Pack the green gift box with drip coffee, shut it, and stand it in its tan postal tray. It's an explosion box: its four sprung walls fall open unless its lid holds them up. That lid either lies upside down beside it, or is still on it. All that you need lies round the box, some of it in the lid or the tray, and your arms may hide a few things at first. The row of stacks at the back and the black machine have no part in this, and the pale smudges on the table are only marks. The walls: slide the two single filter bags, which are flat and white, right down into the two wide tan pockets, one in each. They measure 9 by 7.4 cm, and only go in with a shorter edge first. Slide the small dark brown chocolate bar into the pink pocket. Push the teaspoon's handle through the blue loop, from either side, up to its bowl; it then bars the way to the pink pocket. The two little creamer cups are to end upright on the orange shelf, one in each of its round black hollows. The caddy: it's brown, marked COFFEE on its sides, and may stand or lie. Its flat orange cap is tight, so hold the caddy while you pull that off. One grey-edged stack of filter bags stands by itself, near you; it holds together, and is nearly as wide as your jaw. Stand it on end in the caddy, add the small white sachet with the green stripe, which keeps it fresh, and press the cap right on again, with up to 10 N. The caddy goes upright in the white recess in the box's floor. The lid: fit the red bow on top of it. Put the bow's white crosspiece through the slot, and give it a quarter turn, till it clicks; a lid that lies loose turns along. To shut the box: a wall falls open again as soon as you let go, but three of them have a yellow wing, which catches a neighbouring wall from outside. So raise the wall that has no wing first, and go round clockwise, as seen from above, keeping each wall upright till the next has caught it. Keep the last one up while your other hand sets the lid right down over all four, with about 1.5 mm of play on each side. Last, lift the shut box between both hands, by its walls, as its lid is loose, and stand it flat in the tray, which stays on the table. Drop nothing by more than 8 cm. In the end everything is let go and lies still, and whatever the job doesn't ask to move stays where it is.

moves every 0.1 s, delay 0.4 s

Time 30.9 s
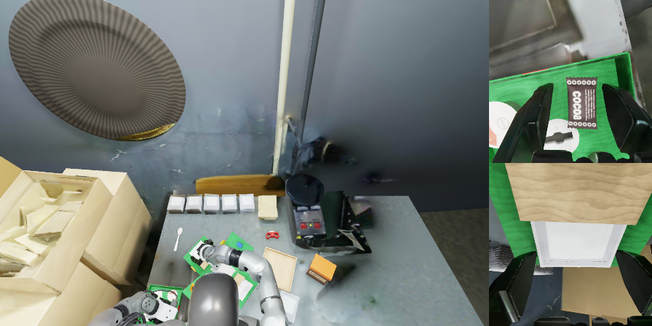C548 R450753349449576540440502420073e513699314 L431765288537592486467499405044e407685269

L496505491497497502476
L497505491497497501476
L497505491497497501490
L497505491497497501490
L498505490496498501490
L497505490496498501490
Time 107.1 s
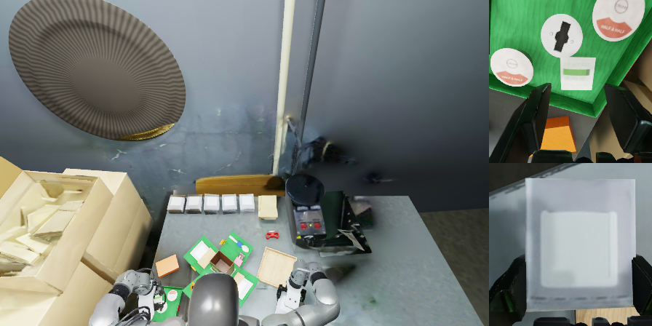C548 R545763298480587455407498538069e564698289 L413758304500600497403499476048e408684274

R500498504
R501498504
R501497504
R501498504
R500498504
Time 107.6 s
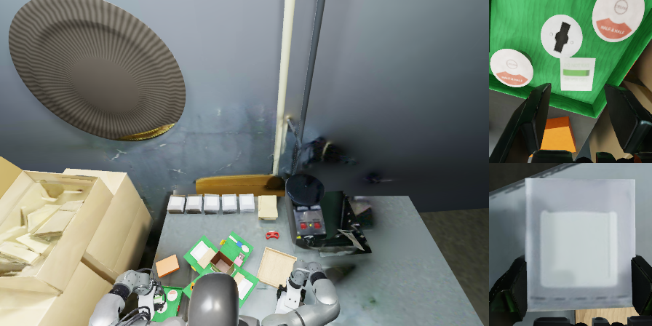C548 R545763298480587455407499538069e564697289 L413758304500600496403499476048e407684274

R501498503
R500497503
R501498504
R501498504
R501498504
R500497503
R500497503
R498489502
R496480501
R491481498501509502490
R488489497501518503490
R488495497500523502490
R487495500501524502490
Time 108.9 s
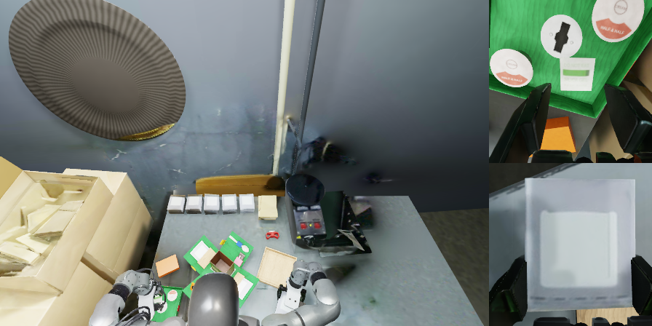C548 R545760298481587455408500538069e565696288 L413758304500600496403499476048e407684274

R487495501502524502490
R488495500501524502490
R488496500501524502490
R488496499501524502490
R489496499501524502490
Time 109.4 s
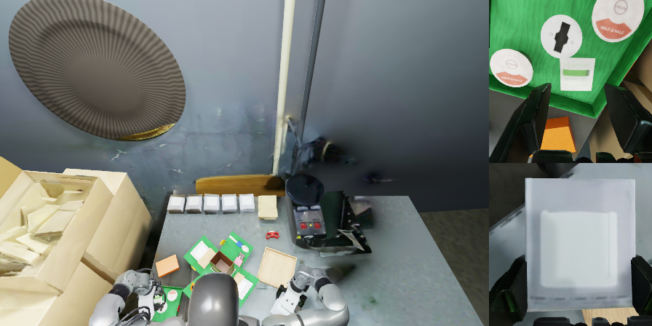C548 R541758295468587463423500564069e567688282 L413758304500600496403499476048e407684274

R490497499501524502490
R492499499500524502490
R494500499500524501490
R495500500500524501490
R496500499500524501490
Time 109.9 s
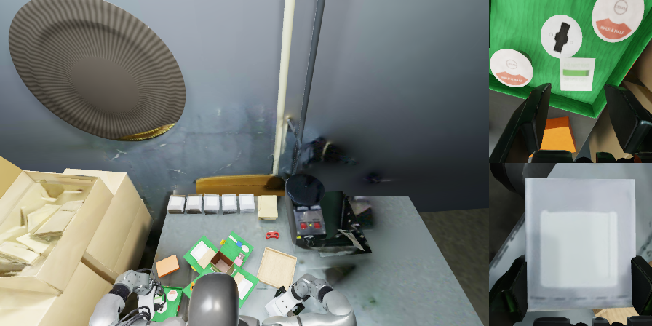C548 R537757294457587477450498587069e568682278 L413758304500600496403499476048e407684274

R496501499499524501490
R496501498499524501490
R497501498499525501490
R497501498499525501490
R497501498499525501490
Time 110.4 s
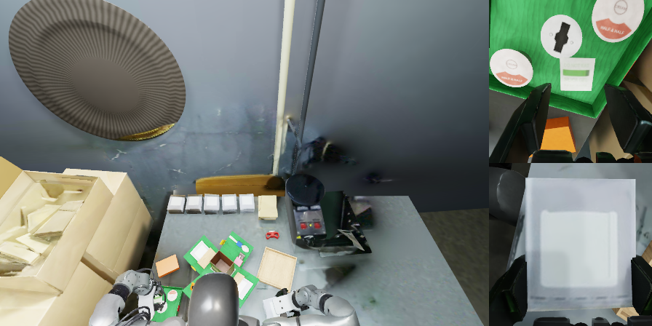C548 R534758293451587493483498599069e567677276 L413758304500600496403499476048e407684274

R497501497499524501490
R499504497499520500490
R499506498499517500490
R500505498499510500490
R500505498499505501490
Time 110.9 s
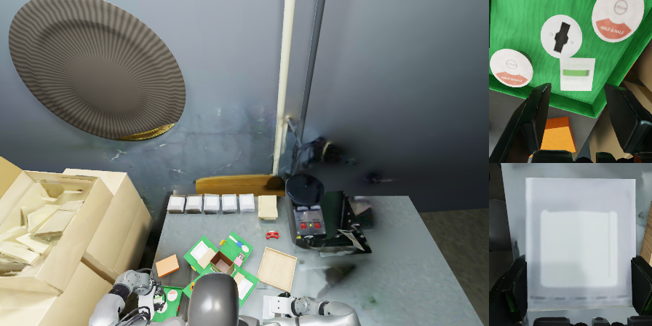C548 R533759293451586511519498598069e567675275 L413758304500600496403499476048e407684274

R500505498
R501507499
R502507498
R502506498
R502503498
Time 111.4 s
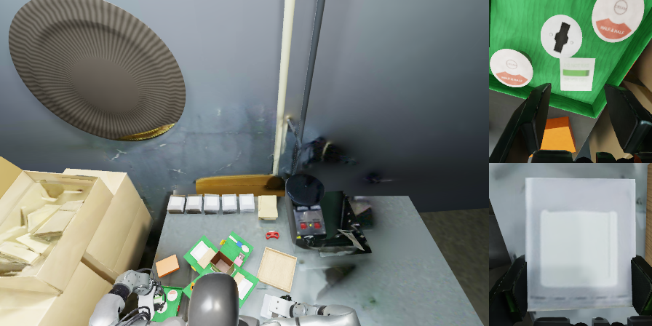C548 R532761293452586517532499595069e567677275 L413758304500600496403499476048e407684274

R502502498
R502502498
R502502498
R501502498500501499514
R502502498500501499514
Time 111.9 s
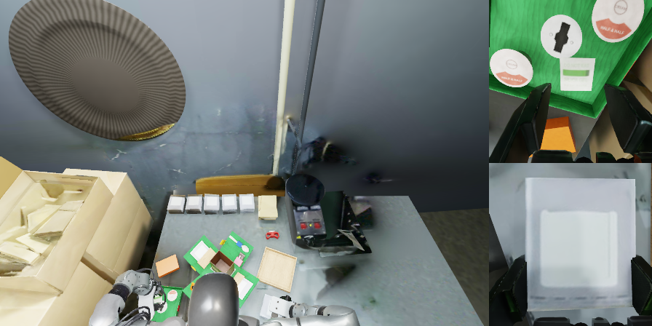C548 R532763293452586517532499595069e568679275 L413758304500600496403499476048e407684274

R502501497500501499511
R500500497
R500500497
R501500497
R501500497
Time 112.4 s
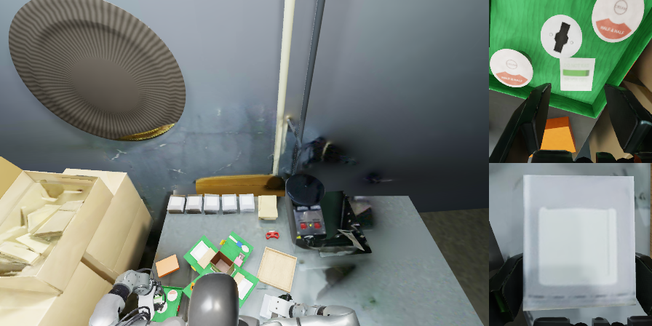C548 R533763293453587518533498594081e568679275 L413758304500600496403499476048e407684274

R501500497
R501500498
R501500498
R501500498
R501500498
R501500498
R501500498
R501500498
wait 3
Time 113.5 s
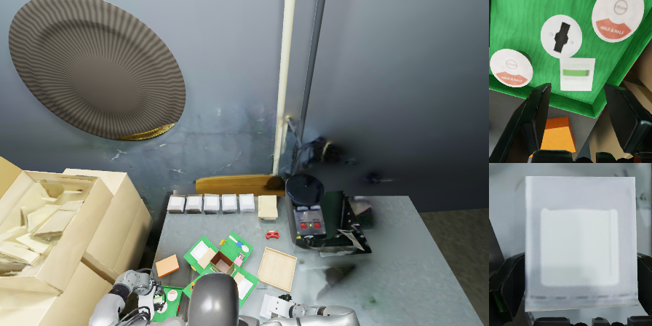C548 R532763293453586518533498594081e567678275 L413758304500600496403499476048e407684274

R505487499
R508474499500499499500
R503469499499498503500
R496472498497499508500
R491479499495500512500
R490483501495500514500
R489483503495500517500
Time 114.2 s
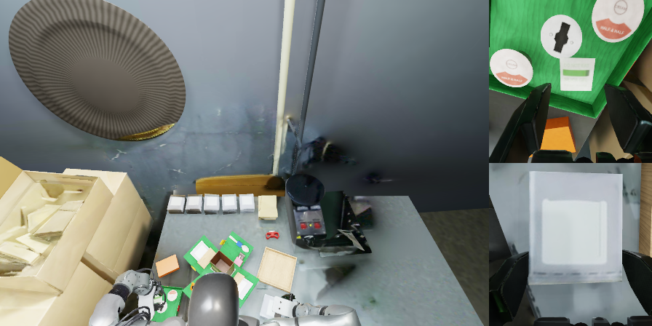C548 R536756292455587517531497595081e566673274 L413758304500600496403499476048e407684274

R490481505496500519500
R494477507499501524500
R498474509501502527500
R510480509506504526500
R520488507511506522500
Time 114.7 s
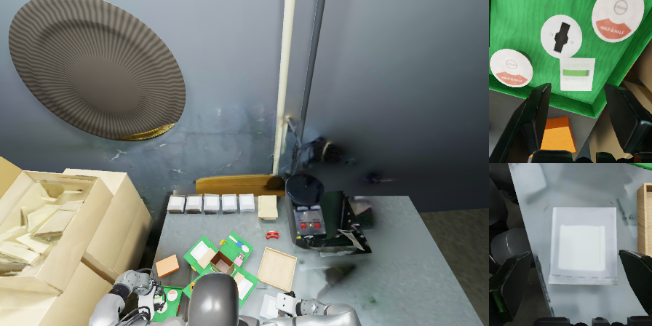C548 R531748291436576509528512595081e565670274 L413758304500600496403499476048e407684274

R528501501514506514500
R532509497515507507500
R531516492513506500500
R529520490511506497500
R517521494507504496500
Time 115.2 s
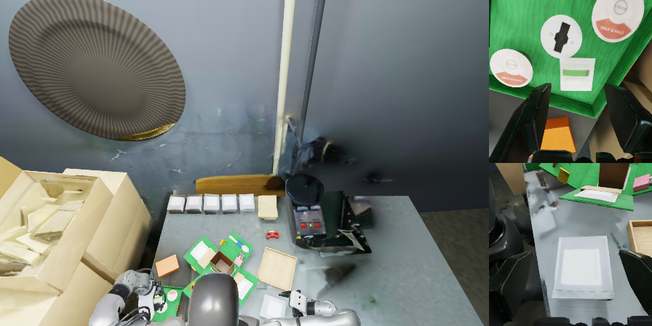C548 R534742292413546518527514595081e568681273 L413758304500600496403499476048e407684274

R507521503506503496500
R502512505504500497500
R501507500e500504493
R503502500e500500494
R502501502
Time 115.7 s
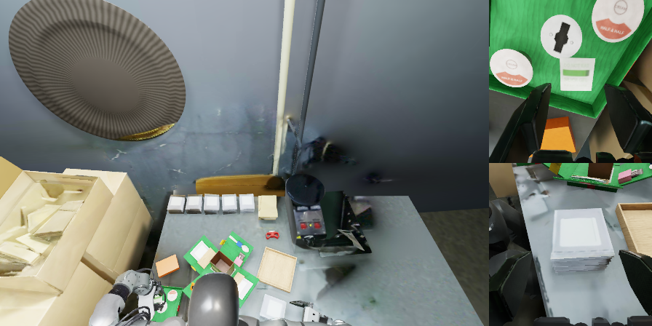C548 R542750289415542531535501594081e569695267 L413758304500600496403499476048e407684274

R501501503
R501501501
R501501502
R502501501
R502501500
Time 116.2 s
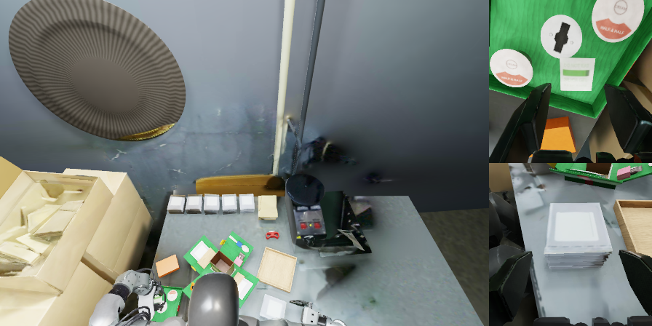C548 R542751289415543530533500594081e569697266 L413758304500600496403499476048e407684274

R502501501
R502501502
R502501502
R502501501
R501504505
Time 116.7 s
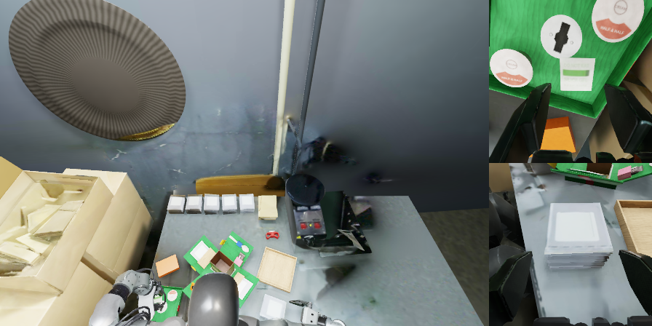C548 R542751289415543530533500594081e569697266 L413758304500600496403499476048e407684274

R500506509
R501506507
R502504504
R500506504
R497510504
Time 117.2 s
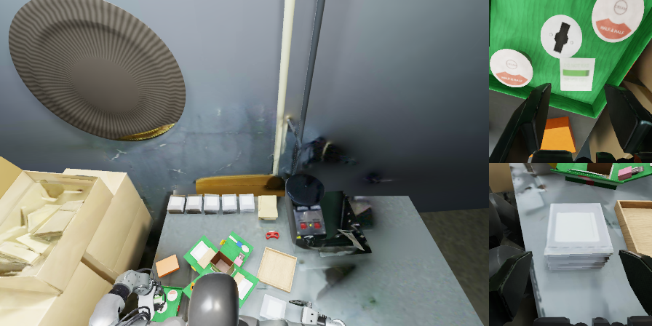C548 R541752290414543530533500595081e569698266 L413758304500600496403499476048e407684274

R495514503
R495515502e497512493
R498510502e498508492
R499508503
R498507505
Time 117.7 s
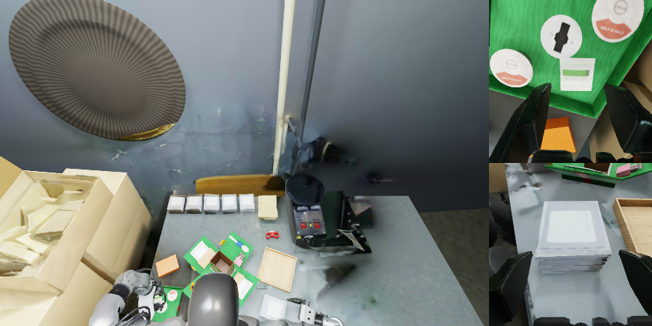C548 R540755291415542530533500594081e568700266 L413758304500600496403499476048e407684274

R496509503
R499506503
R499506502
R499506502
R499507502
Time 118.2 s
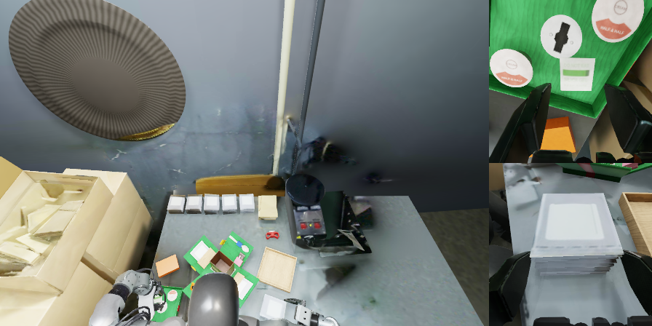C548 R537759292415543530533500594081e567703265 L413758304500600496403499476048e407684274

R499507502e497508495
R499506502e497506494
R501503503
R501501503
R501501501500501500460
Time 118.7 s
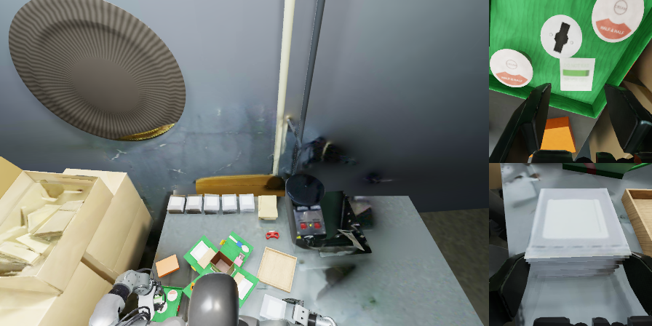C548 R536761292415543530533500594081e567705265 L413758304500600496403499476048e407684274

R501501501500501500460
R502501501500501500460
R501500501500501500460
R502500502500501500460
R502501502500501500460
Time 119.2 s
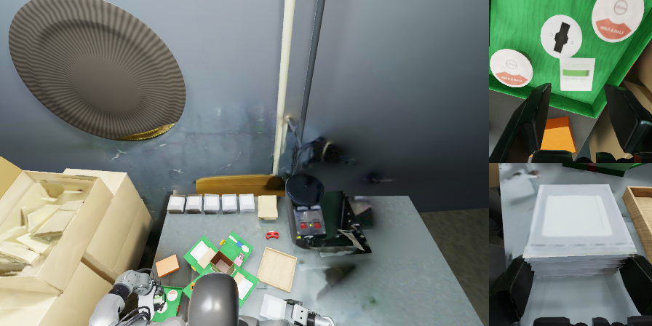C548 R536762292415543530533499595068e566706264 L413758304500600496403499476048e407684274

R502501502500502500460
R502501502
R502500502
R502500502
R502500502
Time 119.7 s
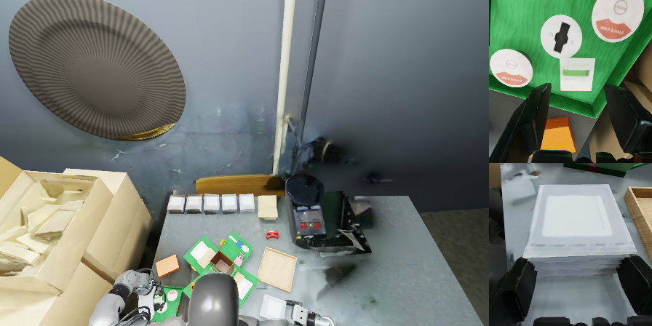C548 R536762292415543529532500595067e566706263 L413758304500600496403499476048e407684274

R502501502
R502501502
R501500502
R501500502
R502501502
R502501501
R502501501
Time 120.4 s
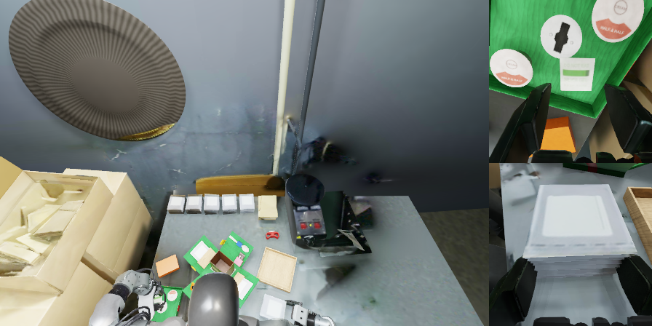C548 R536762292415543530533500595067e566706263 L413758304500600496403499476048e407684274

hold
R501500501
R501486501
R501471501
R496458510502494503490
R490454520504489508490
R487448530505486510490
R486443532504484510490
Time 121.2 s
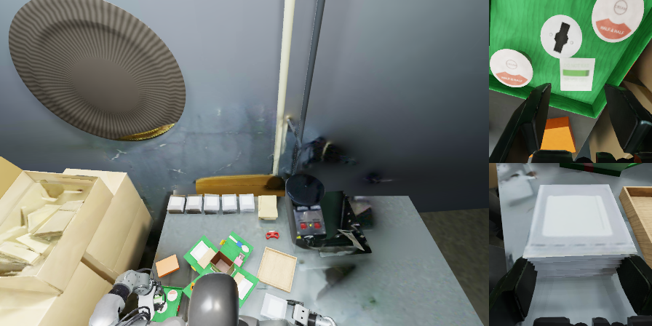C548 R538758292416545531534500594067e567702265 L413758304500600496403499476048e407684274

R480437534504479507490
R474433536504476505490
R468438532503475499490
R465445528502475494490
R464457523504477488490
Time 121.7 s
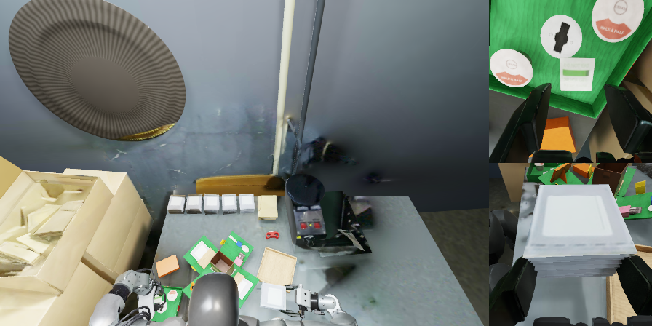C548 R532735302407535509509497600067e569688272 L413758304500600496403499476048e407684274

R464466519505479484490
R464476516507482479490
R463480516510483476490
R464488516514486473490
R465492517516488473490
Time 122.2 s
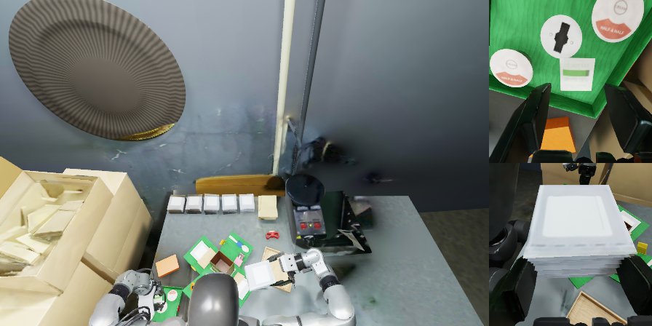C548 R517713315414545475469493595067e566681283 L413758304500600496403499476048e407684274

R465499519521490471490
R463501520525490470490
R465505522530492470490
R467505524534493472490
R471505524533496479490
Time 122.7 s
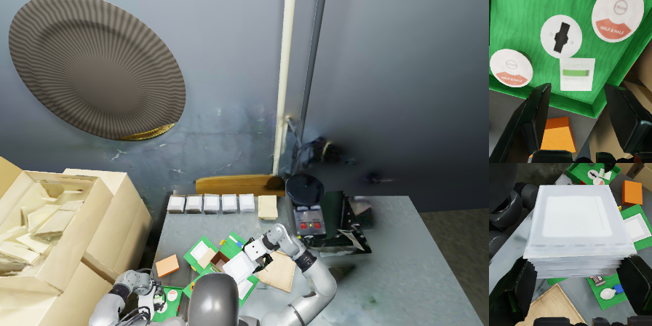C548 R499707321447579469441492581067e555681301 L413758304500600496403499476048e407684274

R474503523532497484490e460473503
R479500520527498490490e470475498
R483499517523498493490
R487502514517499496490
R487502512516498497490
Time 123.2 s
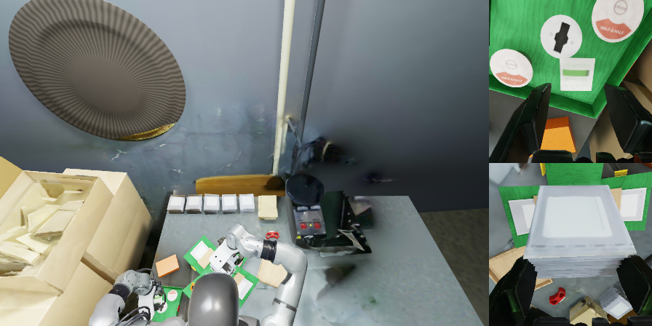C548 R485712329487599504427488567067e536671312 L413758304500600496403499476048e407684274

R489497509512498500490
R491492506508499502490e493491496
R492489505505499503490e497490496
R493490503503500502490
R494491503503500502490
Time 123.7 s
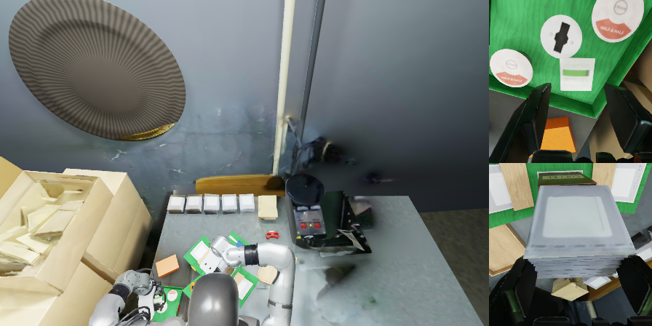C548 R482717333499597524423484562067e527667312 L413758304500600496403499476048e407684274

R493489503504499503490
R492489502504499503490
R493489502503499503490
R493489502503499503490
R492489502503499503490
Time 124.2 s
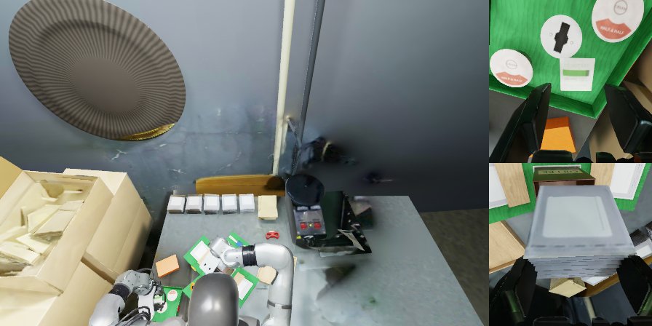C548 R482717334499597526423483562067e526666312 L413758304500600496403499476048e407684274

R493489502504500503490
R493489502503500503490
R492489502503499503490
R492488502503499503490
R492488503503499503490
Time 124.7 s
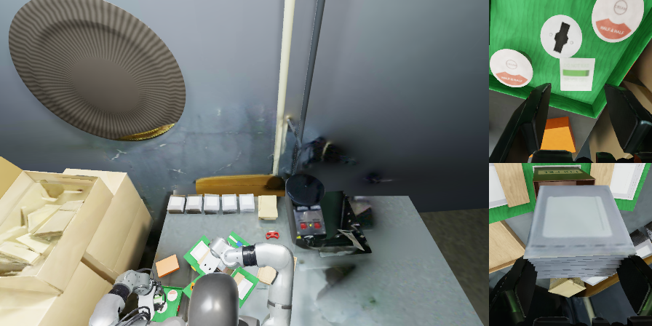C548 R482717334499597526423482561067e526666312 L413758304500600496403499476048e407684274

R493489502503499503490
R493489502504499503490
R492489502504499503490
R492489503504499503490
R492488503503499503490
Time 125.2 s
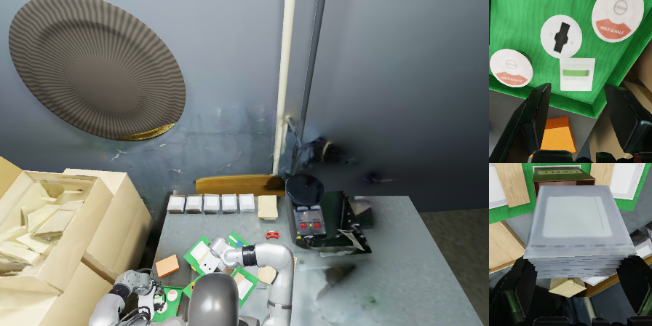C548 R482717334499597526423483561067e526666312 L413758304500600496403499476048e407684274

R492488503503499503490
R493488503503500503490
R493489502504500503490
R493489502504499503490
R492489502504499503490
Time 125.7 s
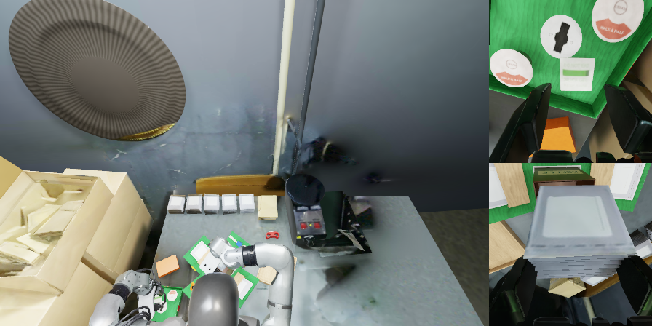C548 R482717334499597526423483561067e526666312 L413758304500600496403499476048e407684274

R492489502503499503490
R492488503503499503490
R493493504502500503490
R493499504501501504490
R493502504502501504490
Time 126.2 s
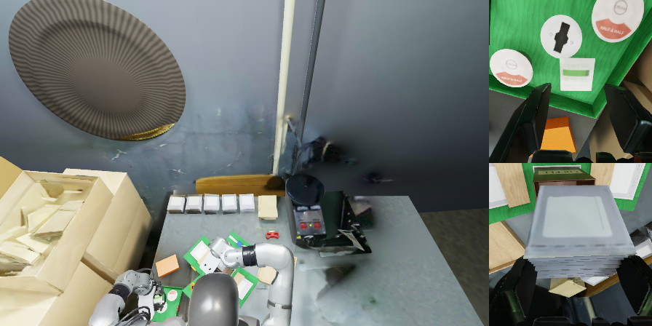C548 R482717334499597526423482561067e526666312 L413758304500600496403499476048e407684274

R493501503503500503490
R493499503503499503490
R492500503503499503490
R492496503504499503490e496495498
R492493504504499502490e496493497
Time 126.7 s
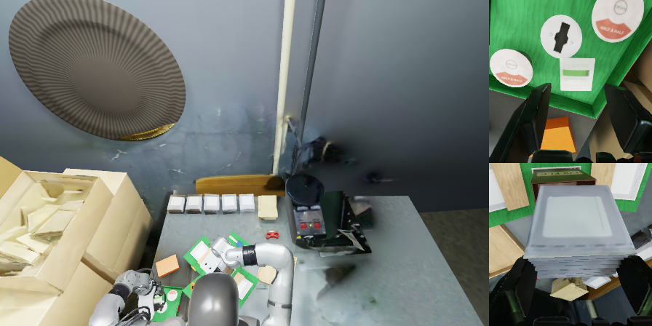C548 R482720334498597525424482563067e526667313 L413758304500600496403499476048e407684274

R497491503503499502490
R500491504503499502490
R502489504503499503490
R503490504503499503490
R496492502505499498490
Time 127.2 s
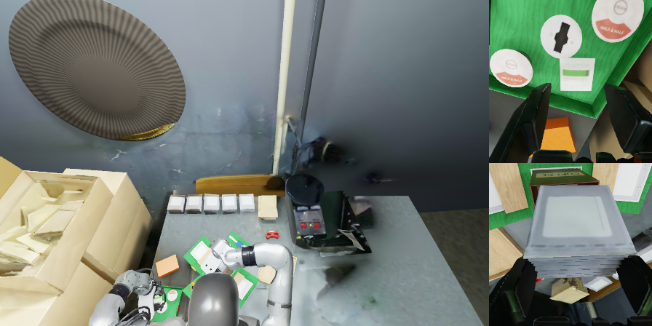C548 R483723335498597525424482563066e526667313 L413758304500600496403499476048e407684274

R489495500507499492490
R485496500509499488490
R486494503510501488490
R486494503509501488490
R486494502509501489490
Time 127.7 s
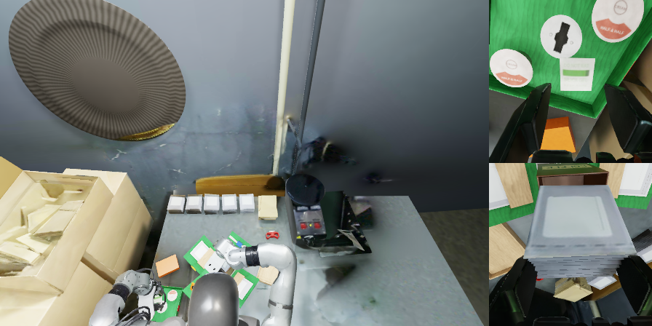C548 R484724333503597525423486562066e525667312 L413758304500600496403499476048e407684274

R488496504507501494490
R490498505506501499490e484494492
R491499505504501502490e489494493
R492502502503501502490
R492507503502500502490
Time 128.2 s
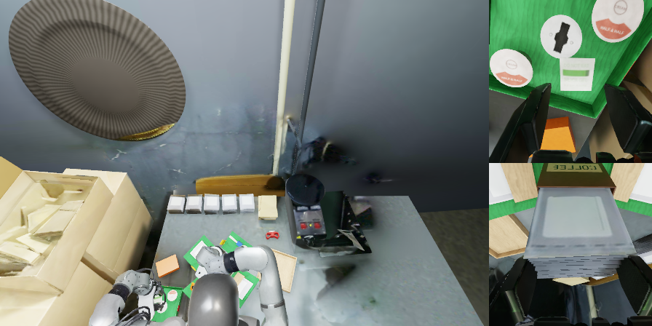C548 R480726332522592532421498561066e511666311 L413758304500600496403499476048e407684274

R493510504503500502490
R494510504503500502490
R493507504503500502490
R493504505504500502490
R493500505504499502490
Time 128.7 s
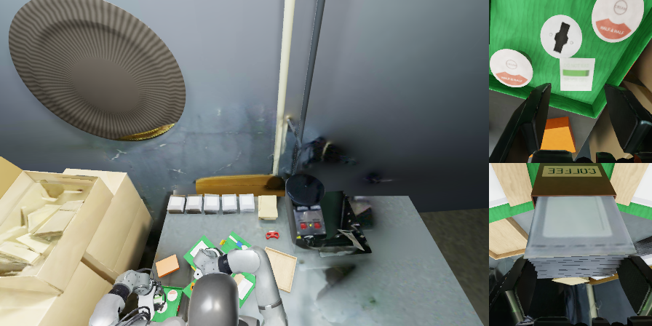C548 R479731333523592533421498562067e507668311 L413758304500600496403499476048e407684274

R493498505504499502490
R492498505504499503490
R492499505503499503490
R493500505503499502490
R493500505504499502490
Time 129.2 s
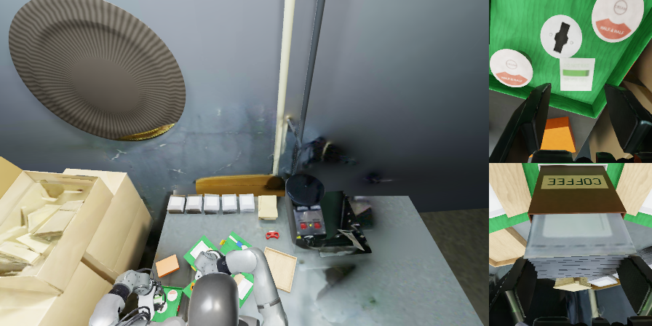C548 R479736332524592532422498562067e506671312 L413758304500600496403499476048e407684274

R492498505504499502490
R492495505504499502490
R492493505504499502490
R493493505504499502490
R493493505503499502490
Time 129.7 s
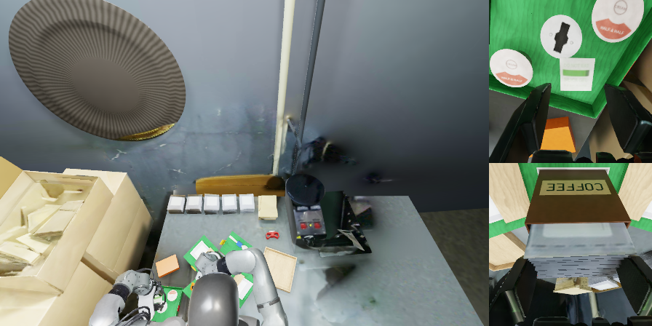C548 R479739332523592532422498562067e505673312 L413758304500600496403499476048e407684274

R493493505503499502490
R493492504503499502490
R493492505504499502490
R493492505504499502490
R493492505504499502490
R493492504504499502490
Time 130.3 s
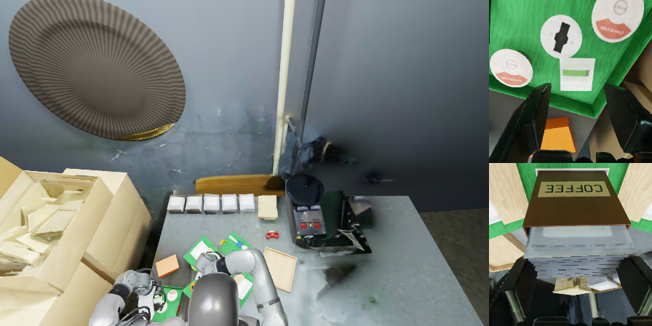C548 R479739333523592532422498562067e505674312 L413758304500600496403499476048e407684274

R493492504504499502490
R494493504503499502490
R494493503502499502490
R494494503502499502490
R494494503502499502490
R494493504503499502490
R494493503503499502490
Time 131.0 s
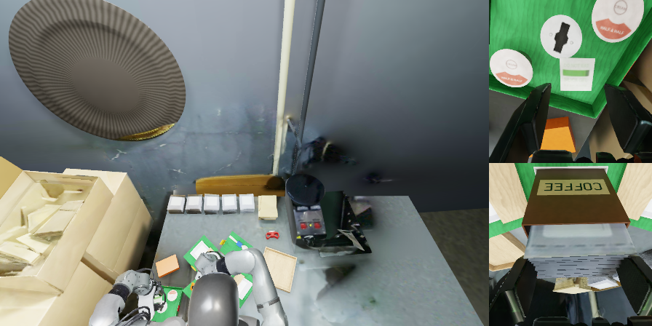C548 R479739333523591533422497562067e505674312 L413758304500600496403499476048e407684274

R494493503503499502490
R494493504503499502490
R494494504502499502490
R494493504502499502490
R494493504502499502490 L500506501
R495493504503500502490 L500511502501500500500
R494493504503500502490 L499510502
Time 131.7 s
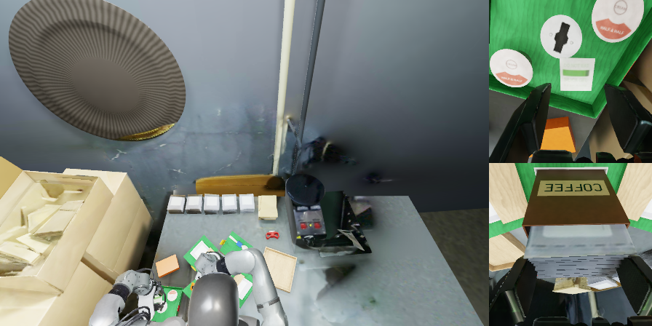C548 R479739333523591533422497562067e505674312 L413758304500600496403499476048e407685274

R495493504503500502490 L499510502
R494494503503499502490 L499510502501501501500
R494494503502499502490 L499509501
R494494503502499502490 L498507501
R494494503502499502490 L500507500
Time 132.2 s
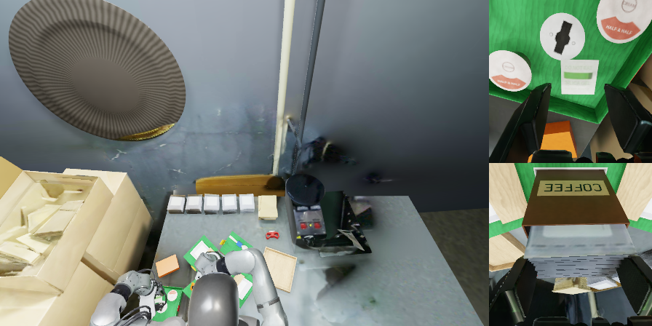C548 R479739333523591533422497562067e505674312 L414761305500600497403499476048e408686275

R495493504503500502490 L499507500
R495493504503500502490 L499507500
R495493504503500502490 L499507500
R494494503502499502490 L500506499
R494494503502499502490 L499504499
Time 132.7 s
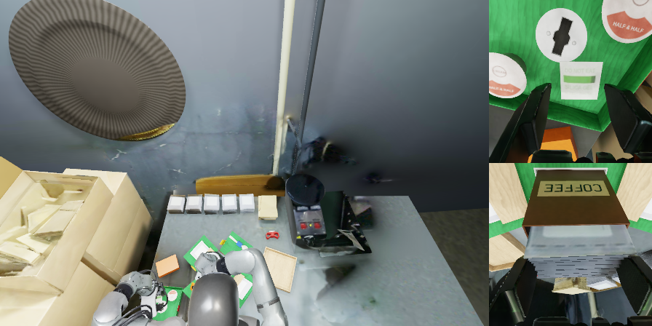C548 R479739333523592533422497562067e505674312 L414764305499600498403499477048e408687277

R495495503 L499502499
R495495503 L500502498499500500460
R495495503 L500502498499500500460
R495495503 L499502498499500500462
R495495503 L499502498499500500463
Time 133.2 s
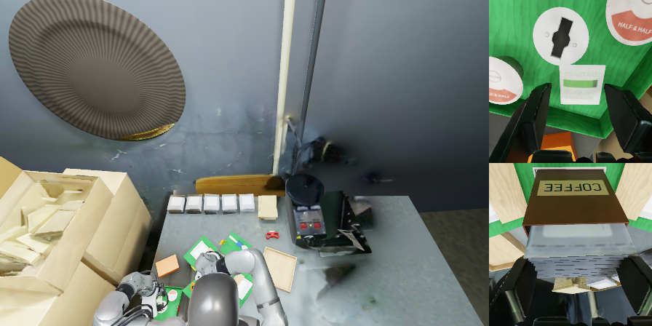C548 R479739333523591533422497562067e505673312 L413766305500600498403499477048e408688277

R495495503 L499502499499500500463
R495495503 L499502498
R496495503 L499502498
R496495503 L499502498
R496496503 L500502498
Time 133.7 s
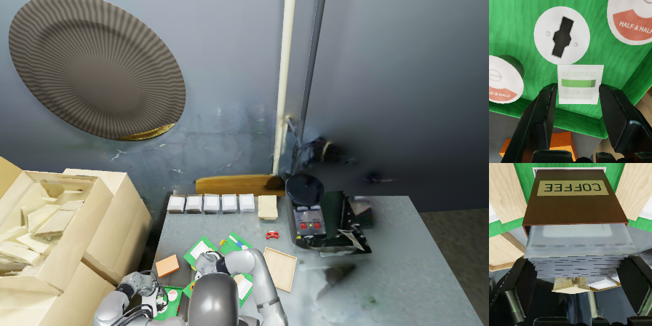C548 R479739333523591533422497562067e505673312 L414766305501600498403500477037e408688277

R496496503 L500502498
R496496503 L500502498
R496496503 L500502498
R496496503 L500502498
R496496503 L500502498
R496496503 L500502498
R497497502 L500502498
R498498502 L500502498
R499498501 L500502498
R499498501 L500502498
